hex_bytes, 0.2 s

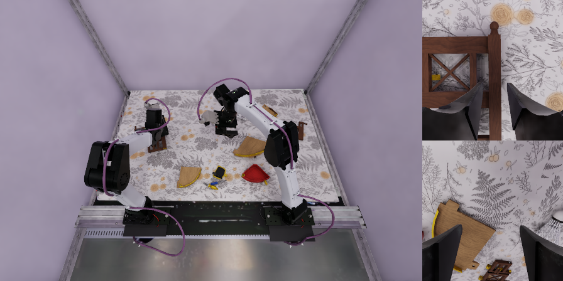R 71 746 505, -22 97 6, -8 -8 99, 76. L -280 793 538, -18 65 73, 97 0 24, 31. Camera 858, -2 86 51, 100 2 0

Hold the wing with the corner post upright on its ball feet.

71986D8087F57C085116E8008008008008008009E7
